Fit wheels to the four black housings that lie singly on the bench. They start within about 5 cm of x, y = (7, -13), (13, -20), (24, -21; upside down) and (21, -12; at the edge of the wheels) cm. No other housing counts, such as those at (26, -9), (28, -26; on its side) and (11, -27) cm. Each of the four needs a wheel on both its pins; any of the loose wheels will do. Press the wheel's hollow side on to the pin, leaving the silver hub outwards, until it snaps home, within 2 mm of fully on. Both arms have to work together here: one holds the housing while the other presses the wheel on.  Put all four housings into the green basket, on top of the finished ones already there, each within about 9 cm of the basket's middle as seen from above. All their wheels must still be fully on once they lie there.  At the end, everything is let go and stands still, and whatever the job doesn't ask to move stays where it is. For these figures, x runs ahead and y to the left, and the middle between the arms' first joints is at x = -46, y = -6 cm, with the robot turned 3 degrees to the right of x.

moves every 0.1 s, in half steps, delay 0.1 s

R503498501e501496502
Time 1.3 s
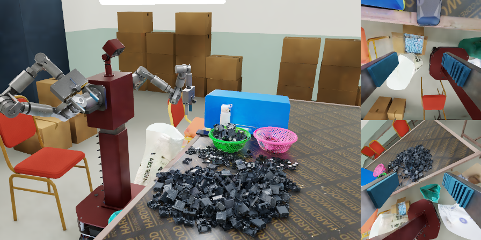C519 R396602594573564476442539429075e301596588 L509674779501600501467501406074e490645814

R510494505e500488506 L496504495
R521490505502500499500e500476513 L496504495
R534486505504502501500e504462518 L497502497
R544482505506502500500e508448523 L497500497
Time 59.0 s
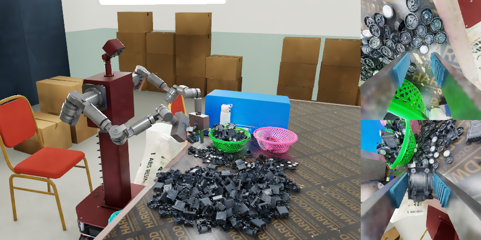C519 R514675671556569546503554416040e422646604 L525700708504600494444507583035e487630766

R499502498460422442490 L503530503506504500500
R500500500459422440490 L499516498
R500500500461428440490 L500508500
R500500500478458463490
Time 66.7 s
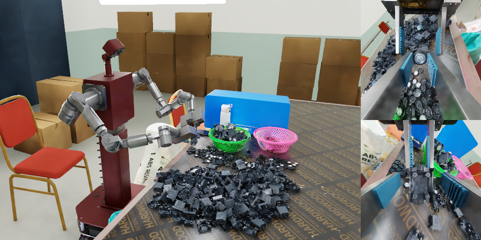C519 R514675671551549571583450475066e415653599 L514675675502549413416549525023e475667784

hold
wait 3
R495496493
R491492488
R486486479
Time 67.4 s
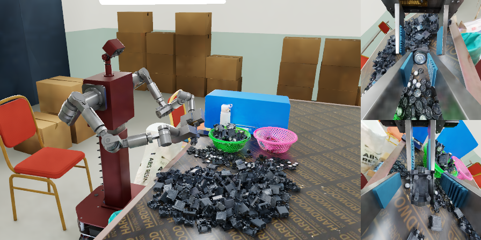C519 R513674671551549571583450475066e415653598 L514675675502549413416549525023e475667784

R481480471
R485484476
R488490483
R495496491 L508492505
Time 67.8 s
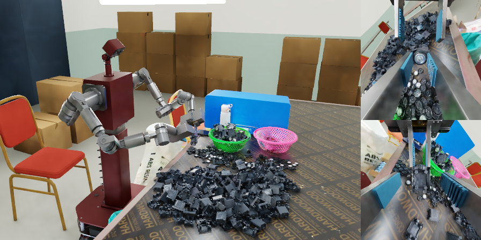C519 R510671666551549571583449475066e413652594 L514675675502549413416549525023e476666784

L517482511
L533464522
L545450531
L553440536
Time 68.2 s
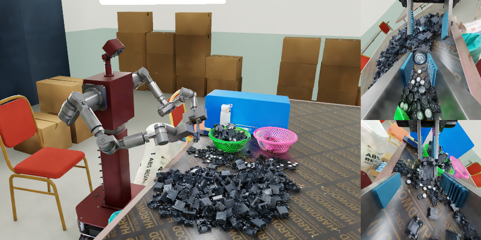C519 R510671665551549571583449475066e412652594 L519670678502549413416549525023e479662785

L554440538
R504508505501510508464 L562454542508482510490
R508516510502520516464 L568466546513468519490
R514530521503542526487 L573484550517450524490
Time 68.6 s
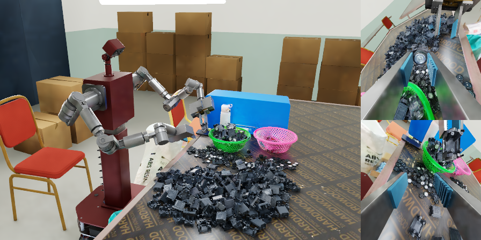C519 R510674665553552567584456468030e413652595 L532658687508553416410541517023e486652787

R521544529507562536500 L577494553519434529490
R522544530507564531500 L580500556514426527490
R516526520505542519500 L545498531505458513490
R518530526505548519500 L543500531505458513490
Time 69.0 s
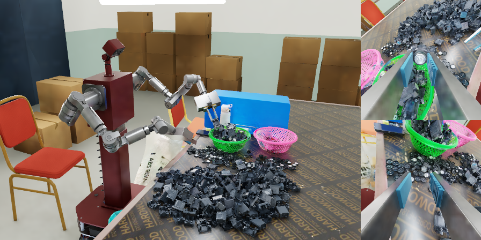C519 R514681672563562547572476434030e417652602 L547657698533564430406524477023e488648785

R522546532513574525500 L568502548502432518490
R524548536514580521500 L577498555499422515490
R522548537514574514500 L577500555496420512490
R519548536513568508500 L577498553492422507490
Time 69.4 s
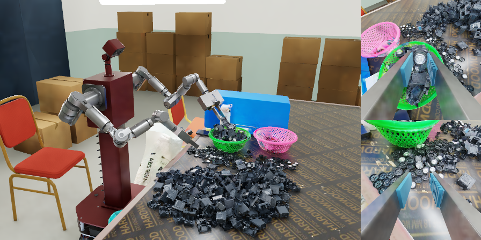C519 R519690676570569518531493405030e422654617 L560658707553569451425512435023e487646780

R511542524508542504500 L572498553487426500490e498484475
R504540518504520501500 L571496551484428497490e500480477
R502530506503510501500 L551496537490450495490
R499518504 L532496523494468494490
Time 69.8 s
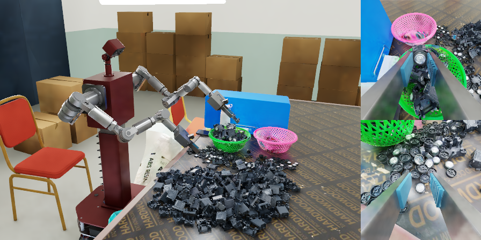C519 R521701680570571501502499400030e423656634 L576658719573566481473502404023e486643774

R501508502 L514500510495484498490
Le504496505
hold
hold
